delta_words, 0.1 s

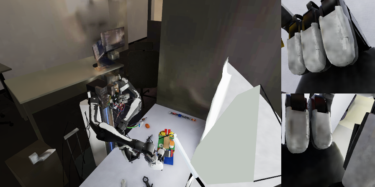R 154 944 741, 77 19 61, 4 -97 25, 41, tips 33 107 76, 35 40 81, 22 77 10, 38 76 -3, 52 74 -17. L 13 949 778, 78 23 59, -5 95 -31, 15, tips 33 -89 73, 34 -47 74, 21 -71 12, 35 -70 -1, 51 -70 -13. Camera 1092, 0 53 85, 100 0 0

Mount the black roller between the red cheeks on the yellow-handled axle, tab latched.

R down 1 away 2 close 41t500500500i500500500m500500500 L right 0 close 15t500500500r500500500
